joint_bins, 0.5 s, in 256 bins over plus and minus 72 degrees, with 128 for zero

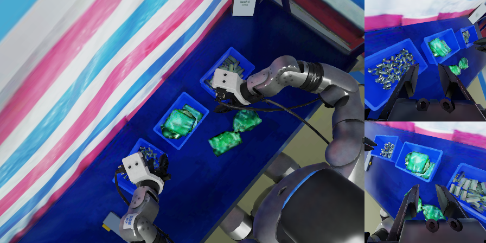R joints -43 -53 21 -11 97 65 -17, 279 -87 104, 33 54 -77, 50 -80 -34, 32. L joints -40 52 0 -2 -91 85 16, 292 131 106, 37 -56 -75, -38 -82 43, 37. Camera 236 95 890, 10 -10 -99, -72 -70 0

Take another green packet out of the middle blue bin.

124 128 128 143 124 127 139 112 128 128 128 128 128 128 128 113
